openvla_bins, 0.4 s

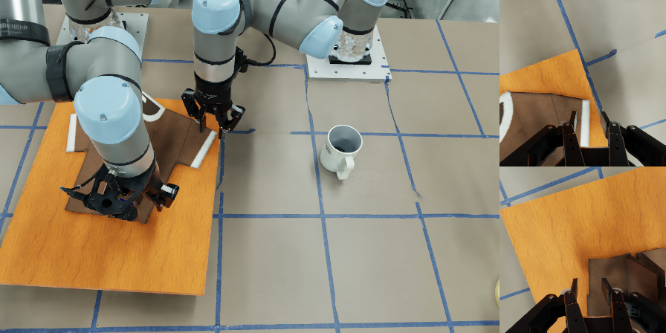R -200 71 729, -6 49 87, -95 -28 9, 43. L -86 -83 833, -10 58 80, 93 34 -13, 43. Camera 799, 7 -49 -87

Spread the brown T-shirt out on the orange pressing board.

127 129 130 128 128 128 125 128 128 129 128 128 128 124
